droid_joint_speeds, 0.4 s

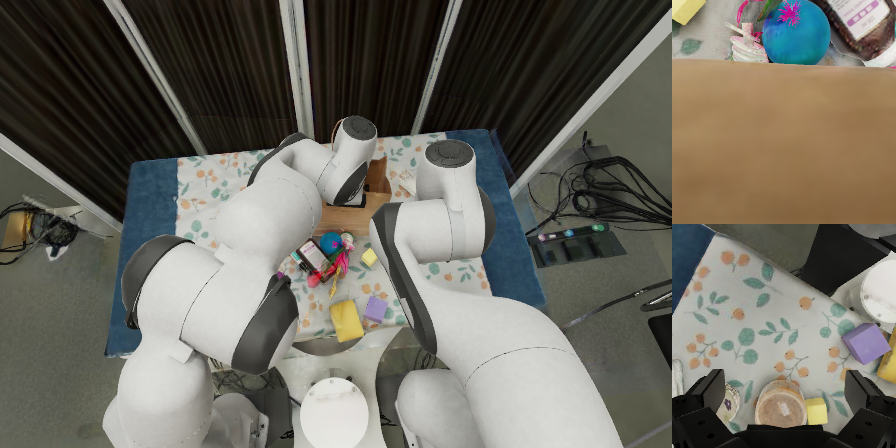R joints -12 -35 14 -157 3 115 102, 308 -257 245, -15 -9 -99, -51 86 0, 85. L joints -41 28 8 -108 4 131 106, 519 -78 107, 0 14 -99, 13 98 14, 61. Camera 61 -36 1045, 39 -3 -92, -11 -99 -2

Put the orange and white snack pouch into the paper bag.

[0.00, 0.00, 0.00, 0.00, 0.00, 0.00, 0.00, 0.00, 0.00, 0.00, 0.00, -0.01, 0.00, 0.02, -0.01, 0.28]
